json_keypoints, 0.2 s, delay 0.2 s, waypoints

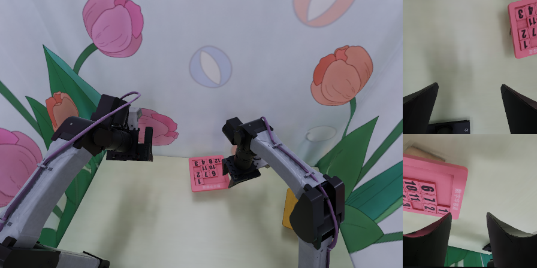R 321 -81 168, 7 1 -100, -91 -40 -7, 49. L 301 224 285, 58 -14 -80, -5 -99 13, 87. Camera -103 -6 815, 70 5 -71, 8 -100 1
{"right": {"points": [312.1, -82.0, 287.7, 352.2, -67.2, 170.4, 289.1, -94.8, 165.6]}, "left": {"points": [231.4, 241.0, 382.1, 297.7, 171.2, 292.6, 303.5, 277.0, 278.3]}}

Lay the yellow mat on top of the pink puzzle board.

{"right": {"points": [291.3, -140.4, 313.5, 337.5, -119.9, 199.2, 283.6, -163.3, 190.9]}, "left": {"points": [231.0, 182.9, 363.6, 303.8, 105.5, 286.4, 308.6, 209.3, 260.9]}}
